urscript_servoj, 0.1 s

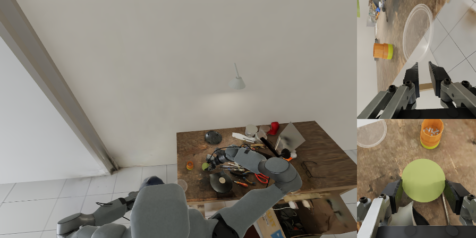R joints -110 -33 44 96 70 -6 -38, 464 -280 122, 18 44 -88, 93 -38 0, 56. L joints 30 -33 51 -106 29 -6 1, 381 4 12, 42 -78 -46, -48 24 -84, 15. Camera -97 -57 1250, 70 -4 -72, -9 -100 -3
servoj([-1.9251, -0.5827, 0.7708, 1.6675, 1.2209, -0.1116, -0.6686]) # right
rq_move(114) # right
servoj([0.5237, -0.5809, 0.8896, -1.8452, 0.5109, -0.0987, 0.0120]) # left
rq_move(216) # left

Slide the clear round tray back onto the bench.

servoj([-2.0113, -0.6216, 0.8282, 1.5931, 1.2770, -0.0832, -0.6623]) # right
rq_move(153) # right
servoj([0.5186, -0.6248, 0.8901, -1.8524, 0.5144, -0.0609, 0.0365]) # left
rq_move(214) # left
